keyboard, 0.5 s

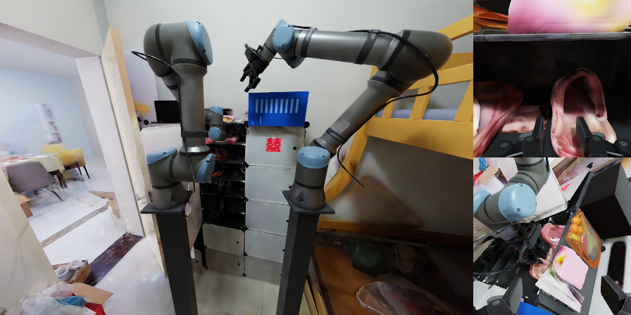R 38 -139 919, -57 67 48, -26 -70 67, 88. L -88 177 1117, 13 17 98, 99 0 -13, 40. Camera 387, 0 30 95, 100 0 0

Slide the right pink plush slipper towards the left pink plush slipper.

R> x1 L> d3 f4 w21 i1 q1
